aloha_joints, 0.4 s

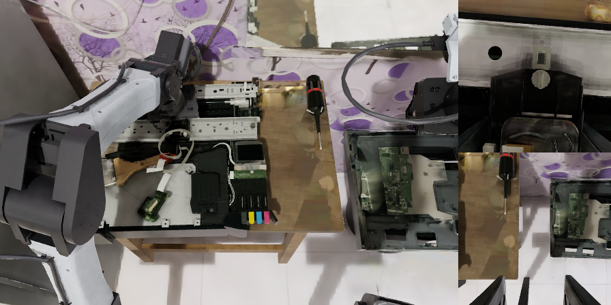R joints -12 77 98 -83 -6 -12, 278 -275 314, 47 0 -88, 2 -100 1, 43. L joints -15 113 83 -38 -8 -21, 447 133 79, 40 4 -92, 12 -99 1, 57. Camera -6 -5 732, 47 2 -88, 1 -100 -2
[-0.266, 1.970, 1.453, -0.663, -0.143, -0.366, 0.58, -0.215, 1.346, 1.706, -1.450, -0.098, -0.215, 0.43]

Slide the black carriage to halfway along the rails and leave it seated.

[-0.254, 1.931, 1.432, -0.668, -0.151, -0.329, 0.57, -0.215, 1.346, 1.706, -1.450, -0.098, -0.215, 0.44]
